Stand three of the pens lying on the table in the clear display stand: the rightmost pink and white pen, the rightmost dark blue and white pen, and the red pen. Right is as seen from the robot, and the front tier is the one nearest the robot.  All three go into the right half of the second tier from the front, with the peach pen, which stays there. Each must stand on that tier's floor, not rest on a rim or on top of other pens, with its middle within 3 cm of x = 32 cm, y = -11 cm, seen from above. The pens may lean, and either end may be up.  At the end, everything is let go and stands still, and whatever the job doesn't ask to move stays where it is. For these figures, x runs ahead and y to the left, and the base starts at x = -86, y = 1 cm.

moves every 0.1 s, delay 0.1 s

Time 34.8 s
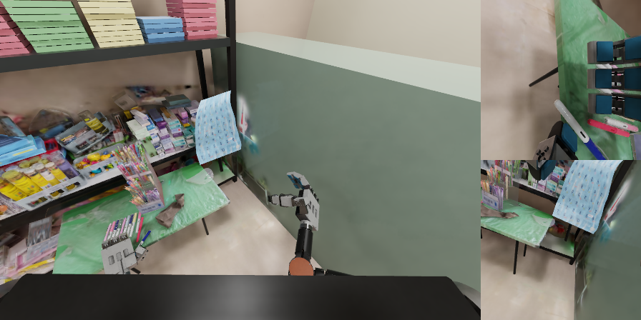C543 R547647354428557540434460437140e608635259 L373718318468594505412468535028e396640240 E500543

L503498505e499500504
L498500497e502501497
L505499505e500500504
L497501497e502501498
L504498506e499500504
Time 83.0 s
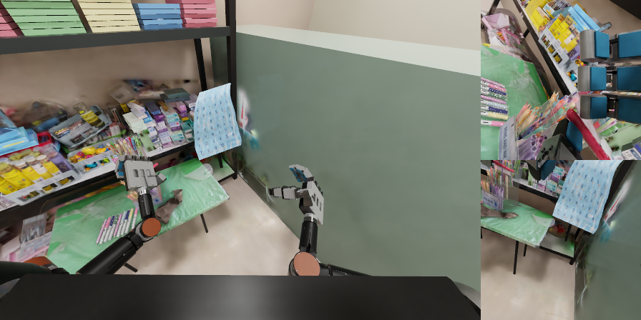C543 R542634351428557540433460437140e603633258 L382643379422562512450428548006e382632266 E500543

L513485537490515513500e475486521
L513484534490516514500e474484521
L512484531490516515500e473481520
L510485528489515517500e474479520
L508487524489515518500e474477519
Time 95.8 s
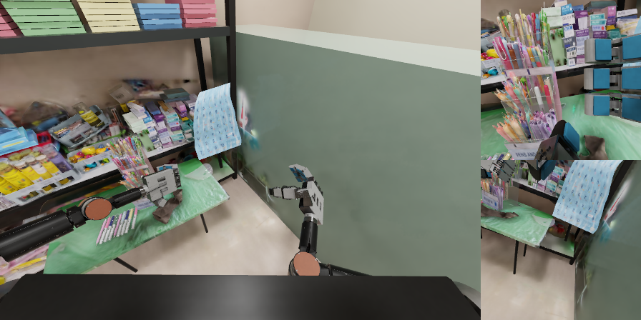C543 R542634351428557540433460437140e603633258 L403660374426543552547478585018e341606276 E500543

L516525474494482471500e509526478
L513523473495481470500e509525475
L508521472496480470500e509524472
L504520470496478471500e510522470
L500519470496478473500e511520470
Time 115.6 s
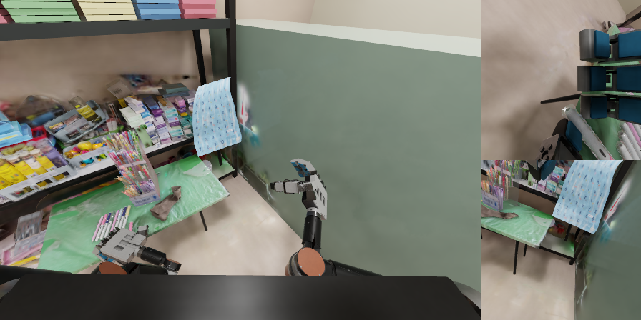C543 R541621349428556540433460438140e601628258 L369697317470594486408467477005e411623271 E500543

L500485501e473487523
R500503499 L500489501e469492527
R500505500 L497488503
R500505500 L500486501
R500503500 L499486501
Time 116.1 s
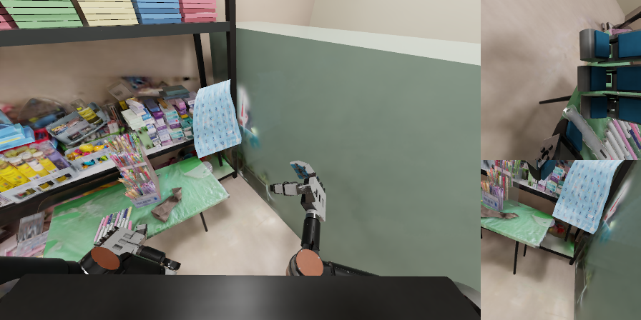C543 R542627352428557540434460437140e603632260 L370698317470594485409467476005e405626279 E500543

L499490502
L499496501
hold
hold
hold
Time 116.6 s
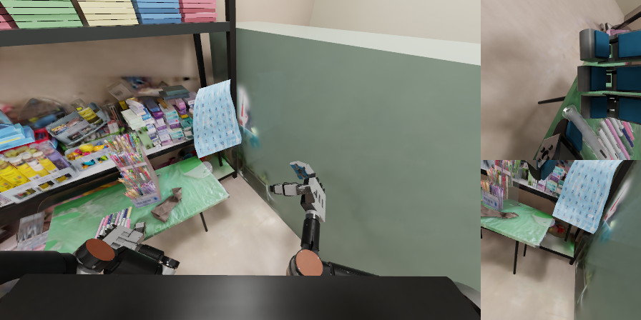C543 R542628352428557540434460437140e603632260 L370695318470594485408467476005e400624283 E500543

L497499500499501501500e500500499
L492498500498501504500e500501498
L485496501497501507500e502503495
L478494501495501510500e502503494
L473489504495502512500e502504492
L472484507496502514500e501504491
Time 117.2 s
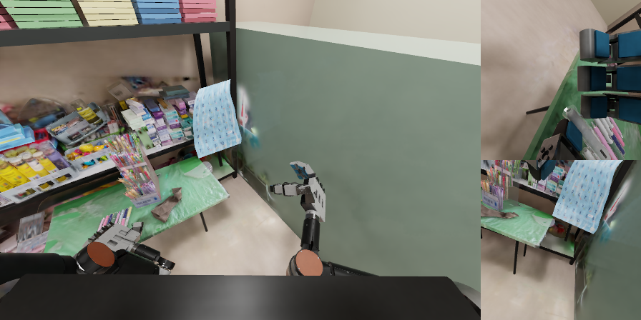C543 R542628352428557540434460437140e603632260 L362693318458588480413454481006e401625281 E500543

L472479512496502515500e502507487
L476475513497502514500e502505487
L481469520498503514500e502506485
L489466525500504513500e500508484
L498464526501504511500e500507485
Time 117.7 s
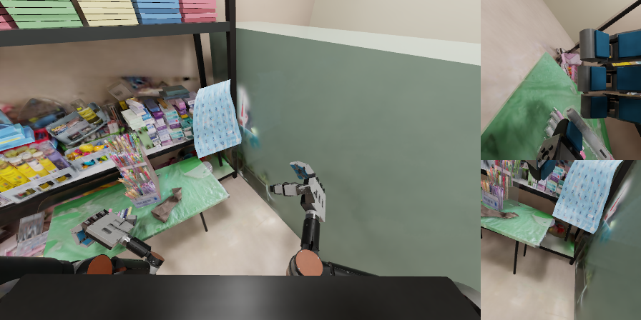C543 R542628352428557540434460437140e603632260 L348677327433570477430429488005e402629273 E500543

L506464525501504509500e501507484
L514465524502505506500e500506483
L522467523502506503500e499505484
L528469520502507501500e498505484
L532471517502508500500e497504485
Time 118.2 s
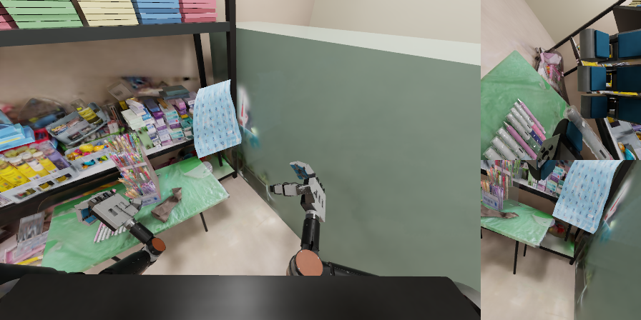C543 R542628352428557540434460437140e603632260 L355660339425563483437423492005e401632265 E500543

L533475512501508499500e497504486
L533479509500508498500e497503487
L530482506499507498500e497503489
L525486503499506498500e497502491
L518490502500505498500e497502493
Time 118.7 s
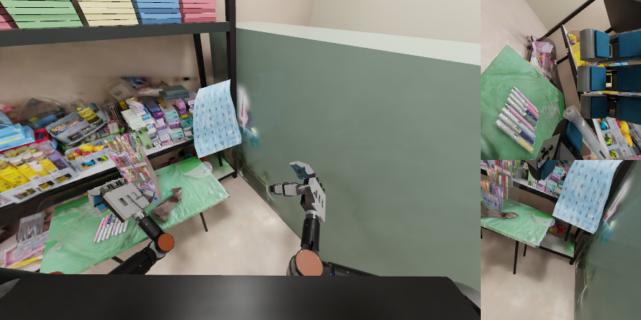C543 R542628352428557540434460437140e603632260 L372648344425565493435424501005e400634258 E500543

L511494501500503499500e498501496
L504498500e499500498
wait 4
L500499501e499500500
L500499506499502500500e497500501
L500498513498504501500e494499504
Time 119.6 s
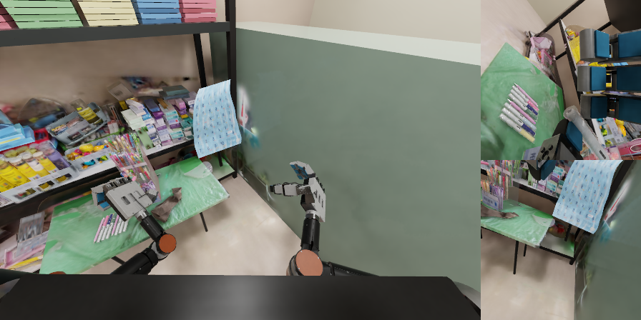C543 R542628352428557540434460437140e603632260 L376646345425566496434425504005e399634257 E500543

L500495519497505502500e492498507
L500494525496506502500e490498510
L500493529496507502500e488497512
L501490533495508503500e485496514
L502488537494510504500e483495515
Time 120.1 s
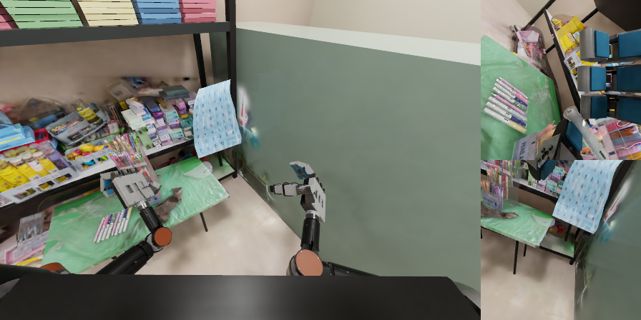C543 R542628352428557540434460437140e603632260 L376643358423563500438424518005e393633262 E500543

L504487540493511505500e481494516
L505485540492512507500e479492518
L506483541492513508500e477490518
L507483541491513508500e477488519
L508481540491513510500e476486519
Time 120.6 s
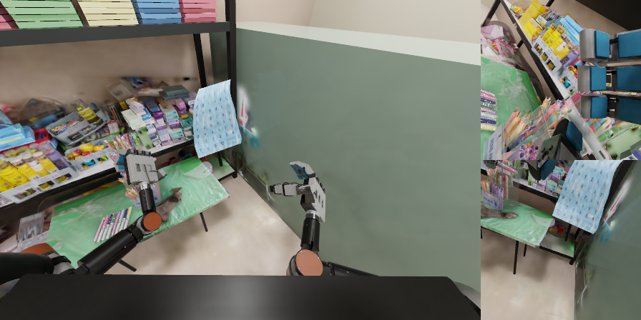C543 R542628352428557540434460437140e603632260 L380636383416553510457423546005e381628272 E500543

L509480537491514511500e475484519
L509480534490514512500e474482518
L510482531490514514500e474480517
L510482527490515515500e474478516
L508483523490514515500e473477514
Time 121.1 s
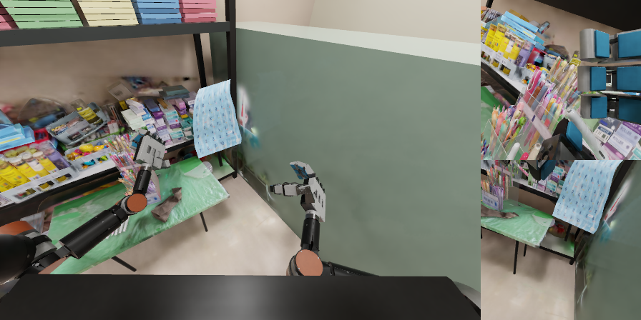C543 R542628352428557540434460437140e603632260 L386627401410535526493428569005e367618281 E500543

L506485519490514516500e474475514
L505487514489514517500e473474511
L502487509489513517500e475473510
L500490505489512516500e475473507
L497492501490512516500e477473505
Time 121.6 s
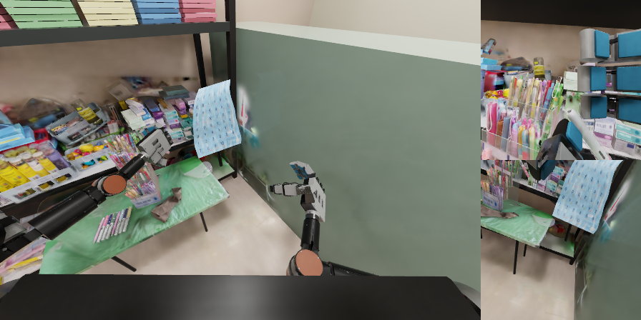C543 R542628352428557540434460437140e603632260 L389622407411515543529447579005e354606287 E500543

L496494497490512516500e477473503
L493495493490511515500e478473501
L489495491490510515500e480475499
L489498488490510514500e482476498
L488497487491509513500e483478497
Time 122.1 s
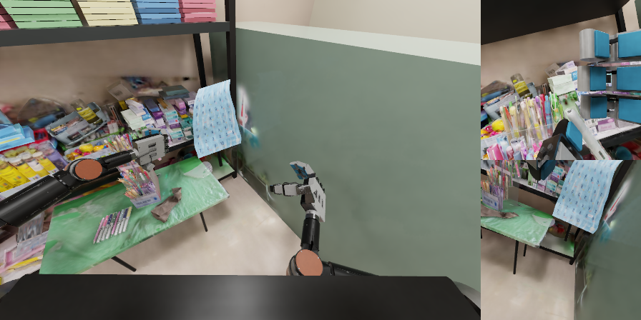C543 R542628352428557540434460437140e603632260 L386620404421501561559477577005e342592287 E500543

L488498486491508512500e485479496
L488498485493507510500e487481495
L488499485493506509500e488484494
L489499486493506508500e490486495
L491498488495505506500e492488495
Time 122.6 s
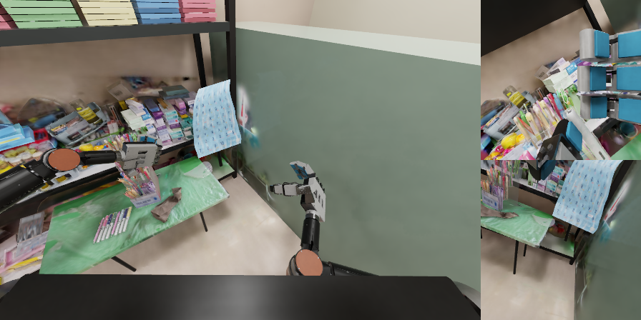C543 R542628352428557540434460437140e603632260 L380620395431496572572503569005e335582285 E500543

L492499490496503505500e494491496
L494500493497502503500e496493497
L497499496e497496498
L499499499e499499499
hold
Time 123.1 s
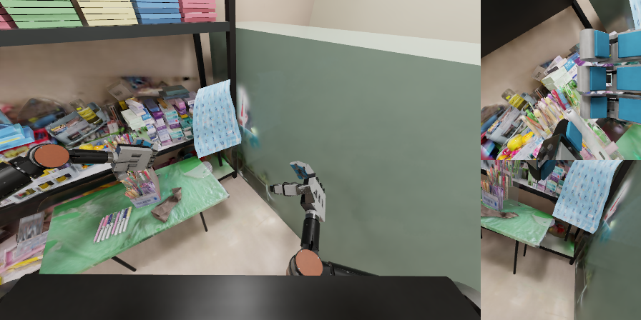C543 R542628352428557540434460437140e603632260 L377620391435496576575511565005e332578284 E500543

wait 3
L497500505
L494501511500501501500
L494502512
L496501508
L497504507
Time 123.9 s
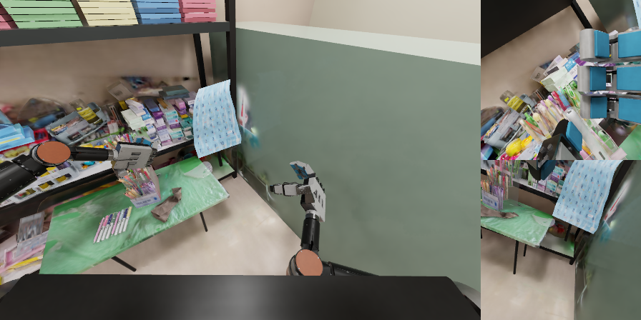C543 R542628352428557540434460437140e603632260 L374621396435496576575512565005e334580285 E500543

L496508508e507514502
L496510508501499500500e507515502
L498507505
L500508501
L500512501
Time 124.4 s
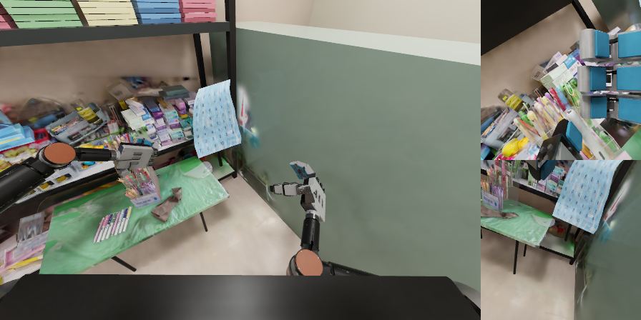C543 R542628352428557540434460437140e603632260 L373624399435495576575511565005e336584286 E500543

L500509500
L500509499
L500512500
L500513500
L500514500
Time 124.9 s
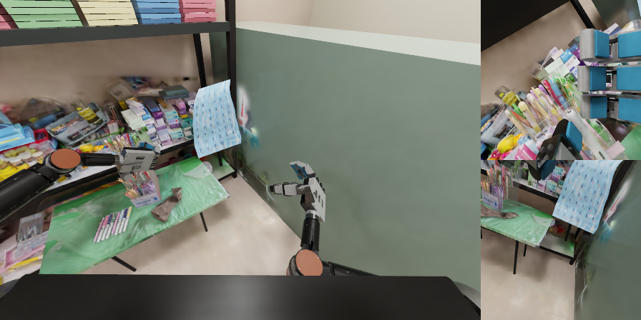C543 R542628352428557540434460437140e603632260 L373630399435495576575511565005e337587286 E500543

L500508500
L500508499
L500512500
L500514500
L500513499
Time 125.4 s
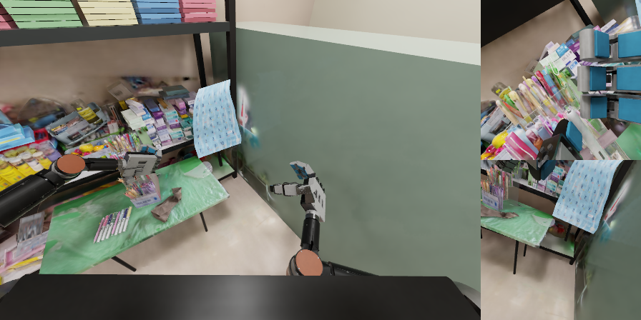C543 R542628352428557540434460437140e603632260 L373636399435494576575511565005e339591285 E500543

L501513499
L501513500
L500512500
L500507500
L500506500
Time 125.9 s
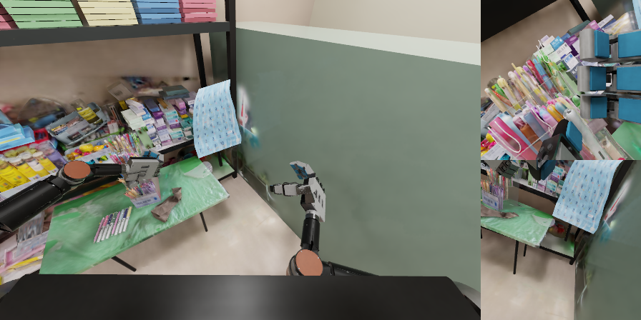C543 R542628352428557540434460437140e603632260 L373643399435495576575512565005e341595285 E500543

L500508500
L500508499
L500507499
L500507500
L500506500
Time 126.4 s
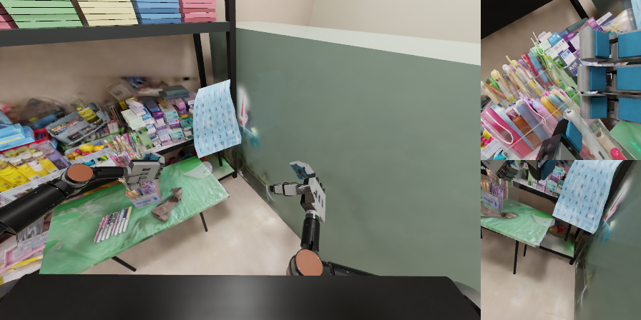C543 R542628352428557540434460437140e603632260 L373647399435495576575512565005e342597284 E500543

L500505500
L500505500
L500505500
L500504500
L500503500
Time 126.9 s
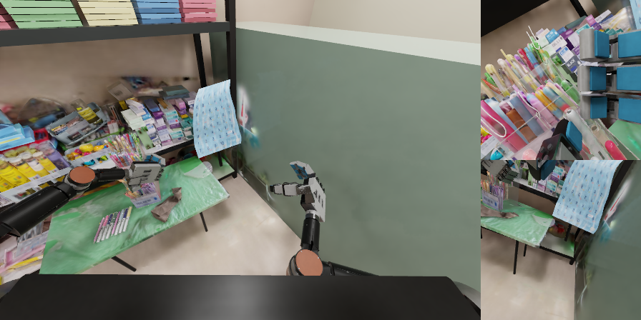C543 R542628352428557540434460437140e603632260 L373650399435495576575512565005e343599284 E500543

L500503500
L500503500
L500503500
L500502500
L500502500
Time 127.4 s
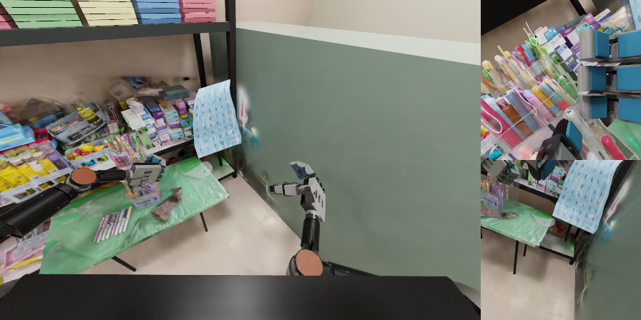C543 R542628352428557540434460437140e603632260 L373651399435495576575512565005e344600284 E500543

L500502500
L501502500
L501502500
L500502500
L500502500
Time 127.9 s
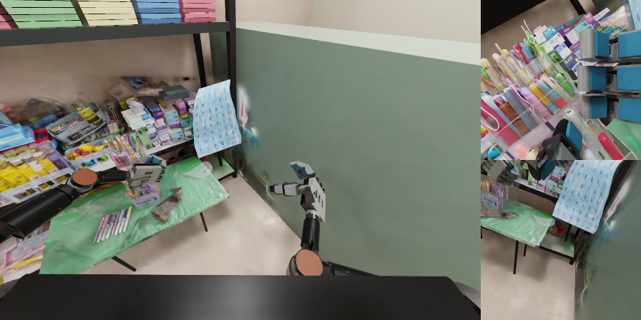C543 R542628352428557540434460437140e603632260 L373653399435495576575512565005e344600284 E500543

L500502500
L500502500
L500502500
hold
hold
